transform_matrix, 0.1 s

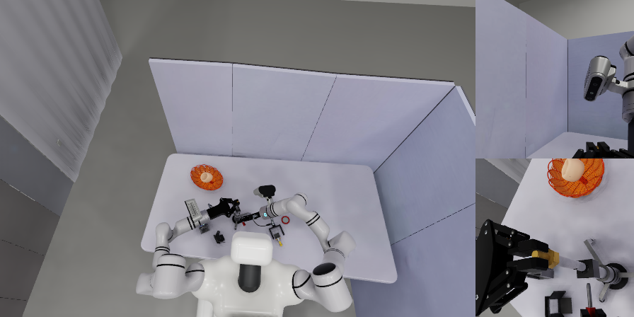R 295 18 136, 0 61 -79, 39 -73 -56, 10. L 343 51 228, 48 -88 0, -88 -48 1, 7. Camera -119 42 1399, 50 1 -86, 6 -100 2
right matrix: 0.920 0.392 0.004 0.295 0.308 -0.730 0.609 0.018 0.242 -0.559 -0.793 0.136; gripper: 0.010
left matrix: 0.004 -0.877 0.480 0.343 0.004 -0.480 -0.877 0.051 1.000 0.006 0.001 0.228; gripper: 0.007

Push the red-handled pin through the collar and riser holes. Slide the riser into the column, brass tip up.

right matrix: 0.920 0.393 0.004 0.295 0.309 -0.730 0.610 0.018 0.243 -0.559 -0.793 0.136; gripper: 0.000
left matrix: 0.003 -0.875 0.484 0.342 0.002 -0.484 -0.875 0.051 1.000 0.004 0.000 0.222; gripper: 0.000
